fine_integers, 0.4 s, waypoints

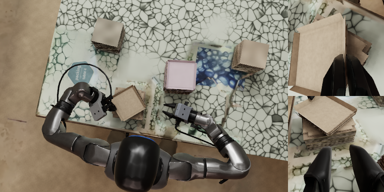R 191 -66 106, 14 91 -38, 99 -15 -1, 21. L 156 133 75, -25 -70 -66, -58 66 -48, 4. Camera 122 10 1201, 9 1 -100, 17 -99 0
19149,-6589,10632,-16310,-13877,-10778,2112,15646,13309,7486,6520,-24191,9244,363

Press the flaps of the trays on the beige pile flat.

16430,290,10205,-16234,-13928,-10733,3022,15621,11045,10334,8012,-22835,9378,1400
